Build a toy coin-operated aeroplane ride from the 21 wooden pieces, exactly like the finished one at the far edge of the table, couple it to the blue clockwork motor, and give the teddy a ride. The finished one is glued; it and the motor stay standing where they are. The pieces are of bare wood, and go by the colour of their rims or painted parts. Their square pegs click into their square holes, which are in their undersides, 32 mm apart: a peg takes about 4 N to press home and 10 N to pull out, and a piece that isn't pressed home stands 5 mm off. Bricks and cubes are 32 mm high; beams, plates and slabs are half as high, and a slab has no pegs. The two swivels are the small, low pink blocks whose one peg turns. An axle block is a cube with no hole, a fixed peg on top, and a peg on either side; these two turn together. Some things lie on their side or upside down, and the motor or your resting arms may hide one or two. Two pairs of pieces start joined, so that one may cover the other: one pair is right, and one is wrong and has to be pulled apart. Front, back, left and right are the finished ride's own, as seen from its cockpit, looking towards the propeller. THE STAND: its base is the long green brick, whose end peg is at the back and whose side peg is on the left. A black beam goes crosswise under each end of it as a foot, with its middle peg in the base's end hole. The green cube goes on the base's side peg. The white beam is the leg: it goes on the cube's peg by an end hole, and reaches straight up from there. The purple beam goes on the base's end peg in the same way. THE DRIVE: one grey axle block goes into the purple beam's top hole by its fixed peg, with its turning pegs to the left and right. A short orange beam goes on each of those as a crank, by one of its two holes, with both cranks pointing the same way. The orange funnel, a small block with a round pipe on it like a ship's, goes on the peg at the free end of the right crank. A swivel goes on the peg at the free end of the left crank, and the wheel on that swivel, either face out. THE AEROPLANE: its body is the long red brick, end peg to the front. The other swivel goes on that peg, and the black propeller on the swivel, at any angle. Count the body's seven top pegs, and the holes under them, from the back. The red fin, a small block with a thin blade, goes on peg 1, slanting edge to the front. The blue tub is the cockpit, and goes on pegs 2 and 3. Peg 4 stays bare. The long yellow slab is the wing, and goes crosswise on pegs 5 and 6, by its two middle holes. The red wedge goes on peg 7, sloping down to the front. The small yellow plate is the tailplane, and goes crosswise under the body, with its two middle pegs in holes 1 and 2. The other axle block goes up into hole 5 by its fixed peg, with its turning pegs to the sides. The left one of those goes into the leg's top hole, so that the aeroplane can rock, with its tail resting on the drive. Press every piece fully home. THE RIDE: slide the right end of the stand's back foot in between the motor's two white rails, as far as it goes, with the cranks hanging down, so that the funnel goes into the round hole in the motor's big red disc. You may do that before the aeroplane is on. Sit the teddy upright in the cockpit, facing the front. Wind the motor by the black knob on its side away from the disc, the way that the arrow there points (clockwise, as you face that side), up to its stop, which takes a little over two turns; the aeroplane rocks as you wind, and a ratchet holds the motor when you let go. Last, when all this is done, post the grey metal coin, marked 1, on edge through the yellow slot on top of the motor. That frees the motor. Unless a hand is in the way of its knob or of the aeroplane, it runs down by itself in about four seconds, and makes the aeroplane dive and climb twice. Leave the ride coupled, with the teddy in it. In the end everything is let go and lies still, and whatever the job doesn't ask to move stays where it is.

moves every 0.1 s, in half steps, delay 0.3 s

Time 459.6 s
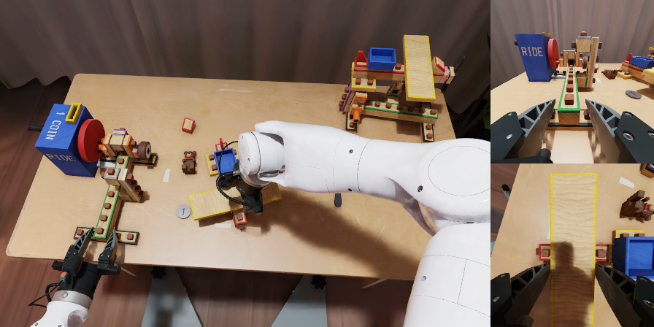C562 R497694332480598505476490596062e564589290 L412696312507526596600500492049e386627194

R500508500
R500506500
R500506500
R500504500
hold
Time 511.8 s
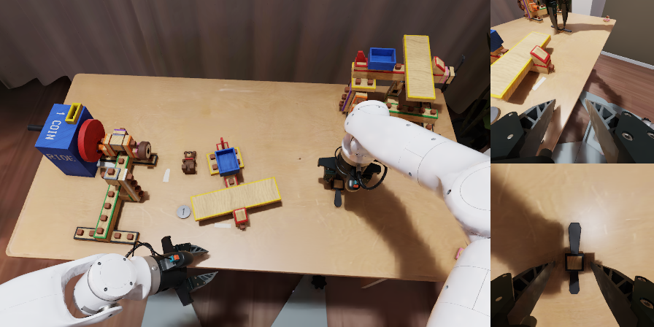C562 R563703345500600499401500515059e575591284 L478697292565570530541500409048e371620242

R500504502500502500460
R500502500500502500460
R500502500500500500460
R500502500500500500471
R498502498500500500471
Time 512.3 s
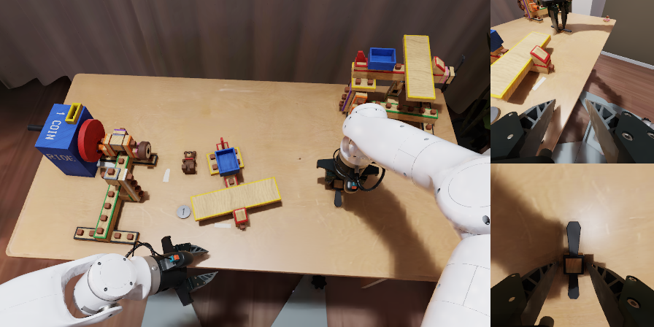C562 R563705345500600500401500515038e574591285 L478697292565570530541500409048e371620242

R498502498500500500471
hold
R500500500
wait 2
R502474498
R506448496
R531452485502508500490
R554470471502514500490
R561484465500514500490
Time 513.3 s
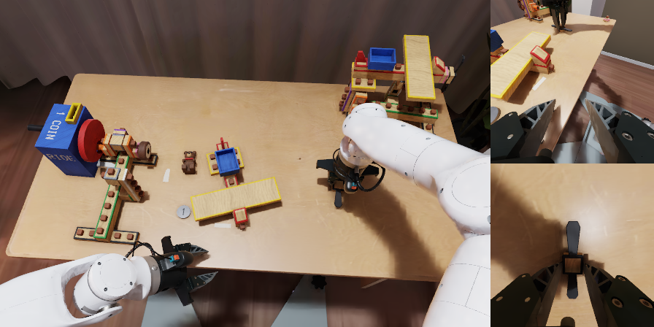C562 R562703344500600499401500515030e575590284 L478697292565570530541500409048e371620242

R561486467500514500490
R563490465502514500490
R567490460502516500490
R546492474500510500490
R546492476500510500490
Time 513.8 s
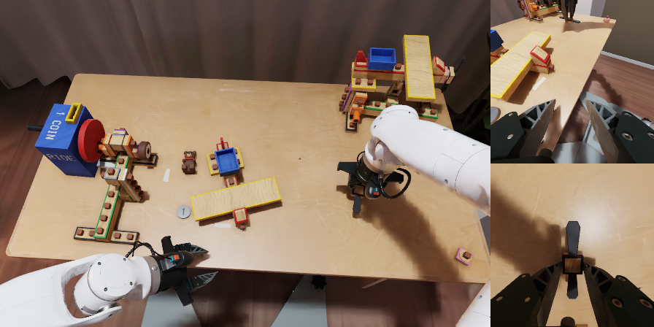C562 R576697336500600500403500526030e585584275 L478697292565570530541500409048e371620242

R554492467502512500490
R567492460502516500490
R546492474500510500490
R546492474500510498490
R555490467500512498490
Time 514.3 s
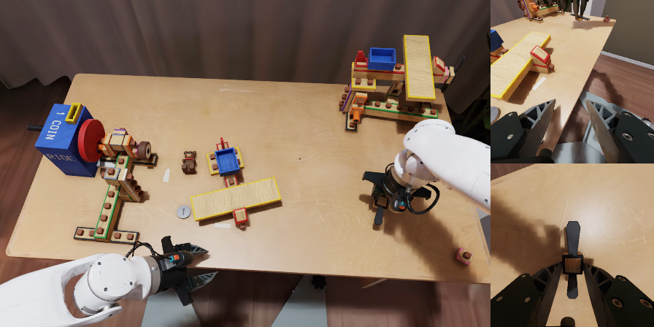C562 R587696328499600500406499535030e592582267 L478697292565570530541500409048e371620242

R567492460500516500490
R546494474502512500490
R546492474502510500490
R554490467502512500490
R565492461500516500490
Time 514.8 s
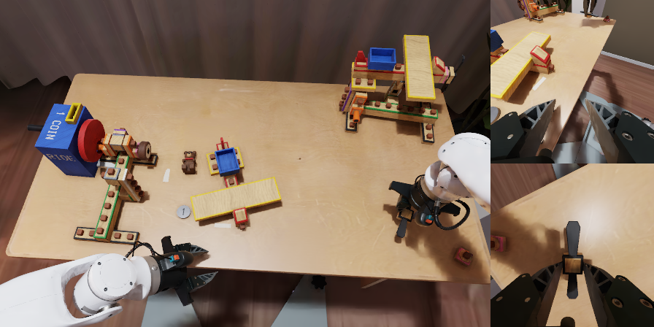C562 R600695320500600500411500545030e598582258 L478697292565570530541500409048e371620242

R546494472500510500490
R548494474502510500490
R552492470502512500490
R554494467500514500490
R544494474500510500490
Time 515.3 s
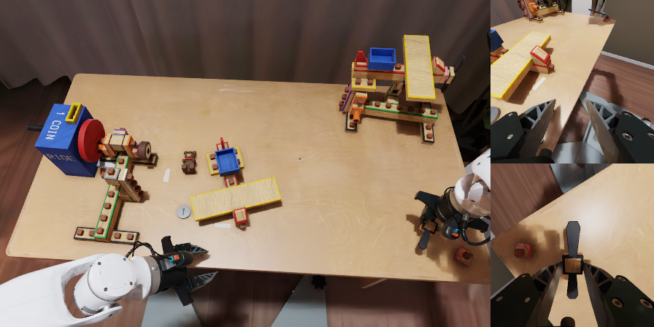C562 R612694312500600500415500553030e602583250 L478697292565570530541500409048e371620242

R527494486500506500490
R521494488502506500490
R521494490
R523496486500504500490e502494496
R519496490500504500490e500492500
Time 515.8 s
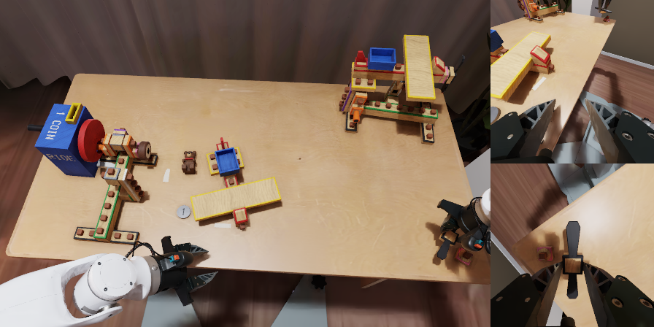C562 R621693306500600500420499560030e604584244 L478697292565570530541500409048e371620242

R518494495500504498490
R514496497
R515496493500504500490
R515496491
R512496495
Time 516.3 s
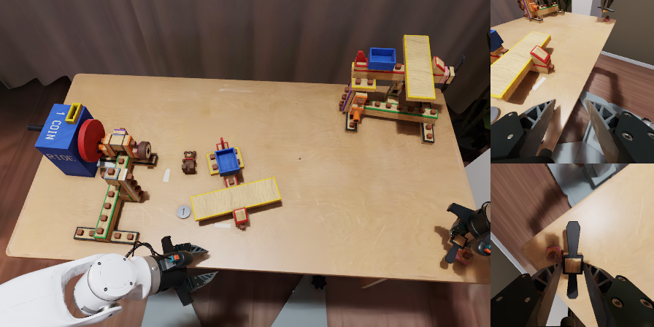C562 R625693303500600500422500562030e605583242 L478697292565570530541500409048e371620242

R506498500
hold
hold
hold
R513504491502496500490
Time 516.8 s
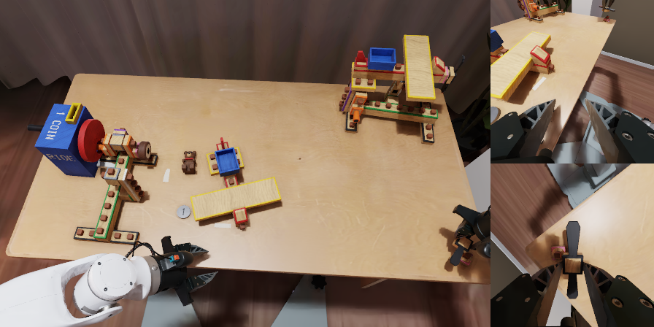C562 R627693302500600500423500563030e605583241 L478697292565570530541500409048e371620242

R523510484502492500490
R519510484
R515508487500496498490
R515506487500494498490
R513506487500494500490
R513506489
R509506491500498500490e499492506
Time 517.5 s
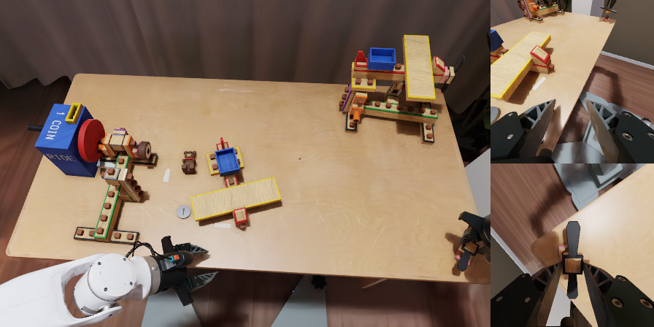C562 R632695299501600501419500558030e605584240 L478697292565570530541500409048e371620242

R507510493e497490512
R508510497
R506510500500498500490
R504506496
hold
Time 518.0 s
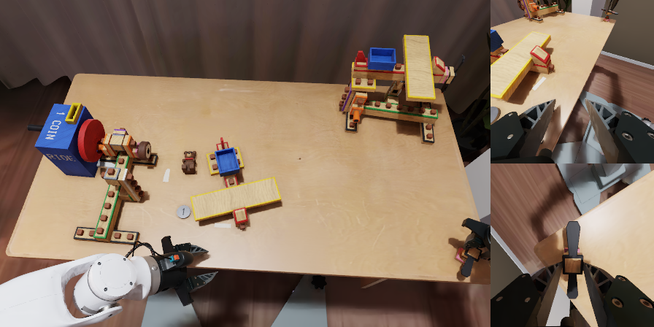C562 R634697298500600502418499557030e605584240 L478697292565570530541500409048e371620242

hold
hold
R500502502
R498504502
R498508502
R500508502
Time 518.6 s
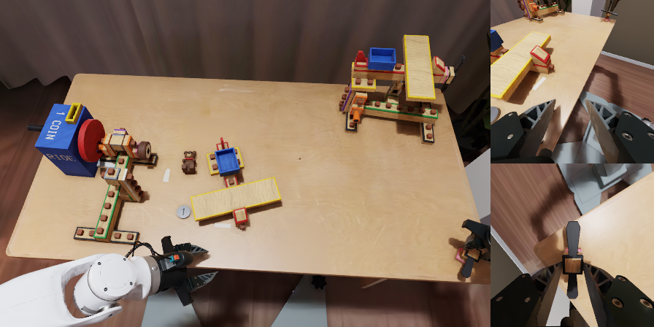C562 R634698297500600501417499556030e605584241 L478697292565570530541500409048e371620242

R500508500
R500508500e494492519
R498506502e495492516
hold
hold
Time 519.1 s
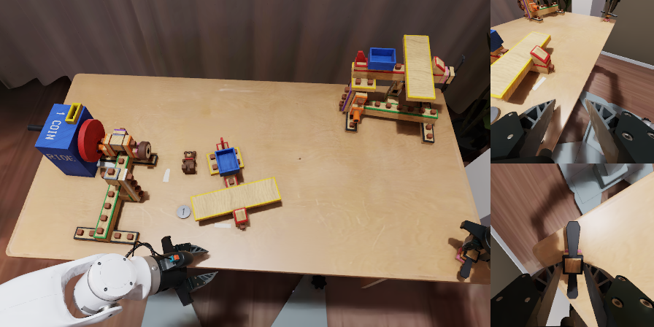C562 R634699297500600502417499556030e605585242 L478697292565570530541500409048e371620242

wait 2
R502502500
R500506500
R500510502
R500510500
R500510500
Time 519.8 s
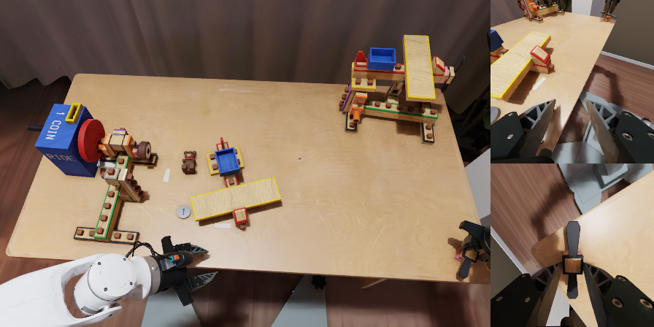C562 R634700297500600501417499556030e604584245 L478697292565570530541500409048e371620242

R498508500
R498506500e495494512
R498506500e497494510
R498502498
R498498498
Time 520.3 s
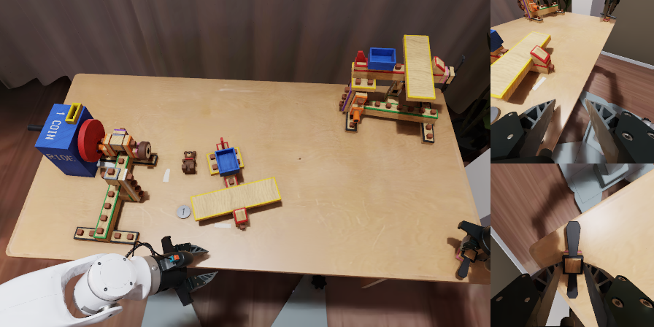C562 R634701297500600501417500556030e604584246 L478697292565570530541500409048e371620242

R498490498
R500484498
R500490500
Re498492504
Re497494506
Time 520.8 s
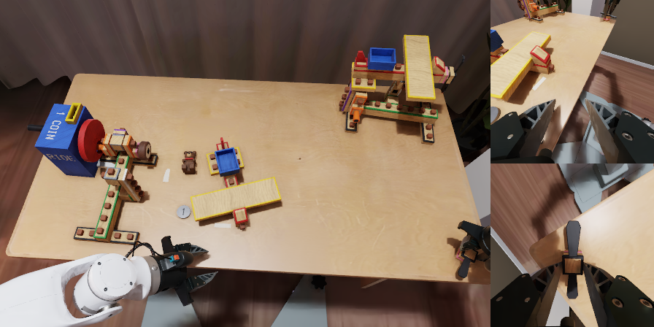C562 R634700297500600501417499556030e603583247 L478697292565570530541500409048e371620242

hold
hold
hold
hold
hold
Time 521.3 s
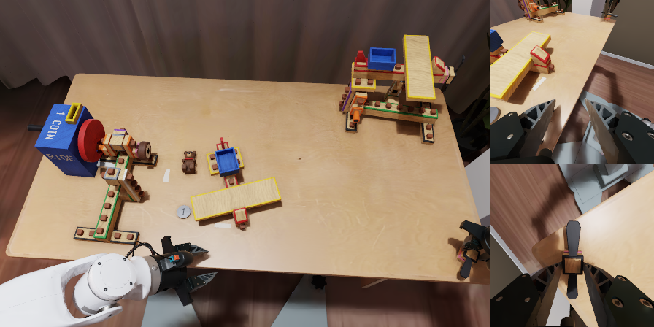C562 R634700297500600501417499556030e603582246 L478697292565570530541500409048e372621243

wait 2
R500484500 L503496508502508506500
R500470500 L505492518505516512500
R502462500 L509482531509524513500
R502462500 L509480537511528517500
R500476502e498480496 L509480541512528519500
R500490502e495482510 L513478541511530517500
L514478543511530517500
L512480543512528519500e528512550
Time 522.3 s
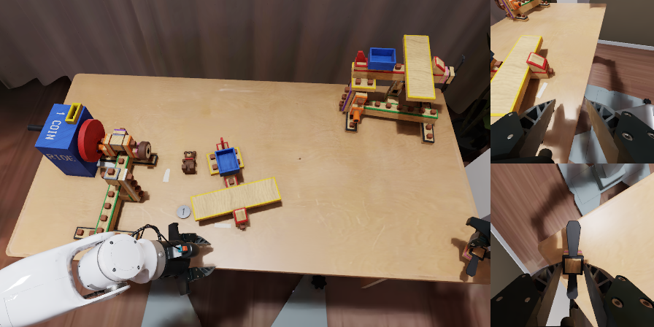C562 R634693297500600501417499556030e604579242 L479696297560577521523509403048e374622248

L513478541514528519500e530508552
Re493488515 L513478539511530517500
Re492486519 L511480539512530519500
L512480543512530519500
L513482541512530519500
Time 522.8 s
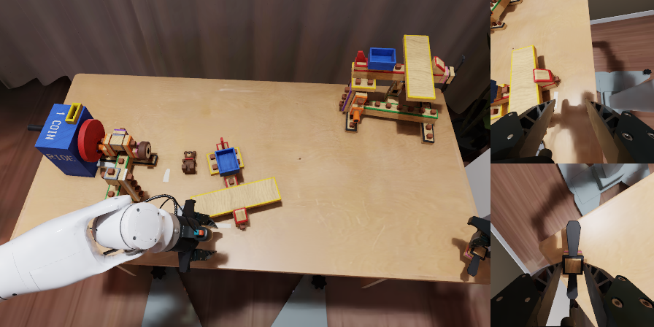C562 R633692297499600502418498557030e603577244 L481691306549586512490520402048e381624262

L512484543512530519500e542506547
L513486539512530519500e543512541
Re492486519 L517488537509528517500
Re490486521 L513490535510530519500
L511490539512530519500
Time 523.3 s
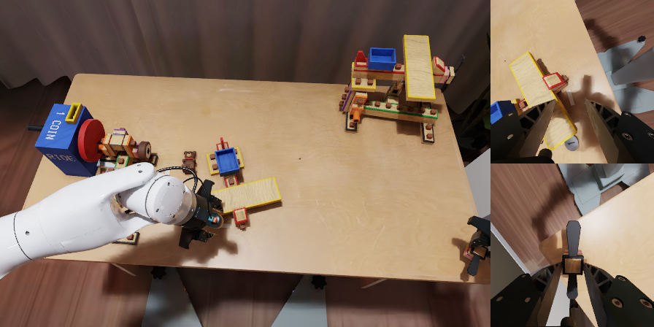C562 R634692297500600501417499556030e603576245 L482688315537593509463524410048e389622274

L511494539512530519500e547504534
L511496537510530521500e550510528
L517498533508528519500
Re492490519 L515498535510530519500
Re490488519 L511498537512530519500
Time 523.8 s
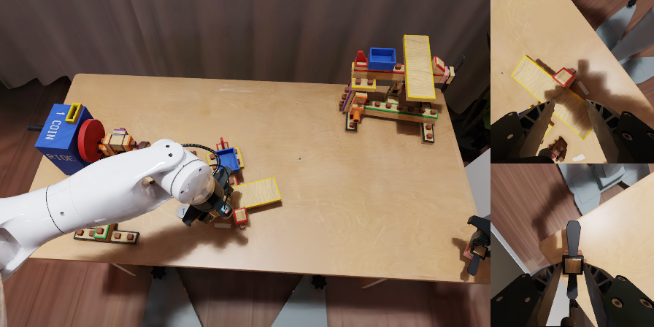C562 R634692297500600501417499556030e602574248 L484687324522597510436522427048e399621284

L511498535510530519500e544500520
L511498535510530519500e545506516
L515500531509526517500
L509502517505516512500
L507498517505514510500
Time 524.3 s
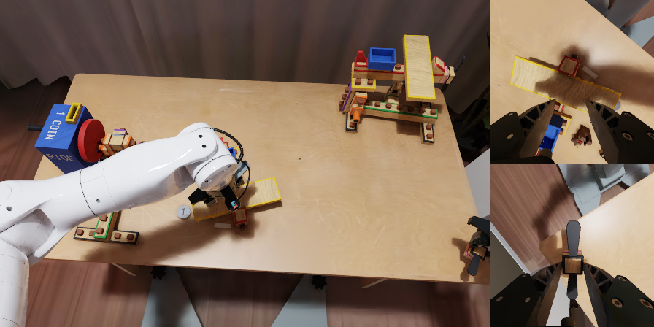C562 R634692297500600501417499556030e600573250 L487687334506599515414513451048e411620291

Re491492517 L504498520505516512500
Re489492517 L505498518505516510500e524510502
L505498516505514508500e520514498
L509504509503512508500
L507504509503512510500
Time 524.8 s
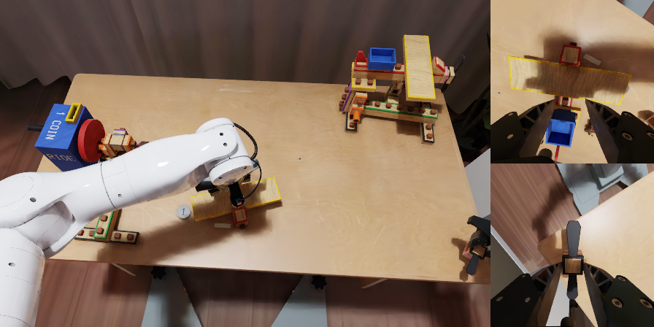C562 R634692297500600502417499556030e600572251 L488687338499598519407506464048e417619294

L505500514505512510500
L503498510502506504500
L502498504e506510496
Re493494511 Le504512496
Re493496511 L504502496
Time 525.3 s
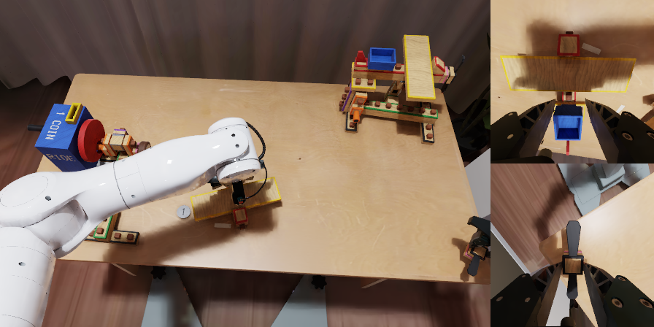C562 R634692297500600501417499556030e599572252 L489687341494597523403500474048e421621295

L502502496
hold
hold
L500518506500502502500
L499534510
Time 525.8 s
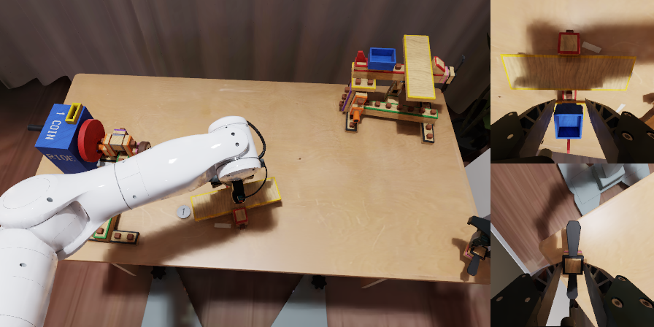C562 R634692297500600501417499556030e599571253 L490687342494597523403500474048e422622294

L499538508
L499530506e509526487
L499524506e507528485
L500524500
L500518502
L500512504
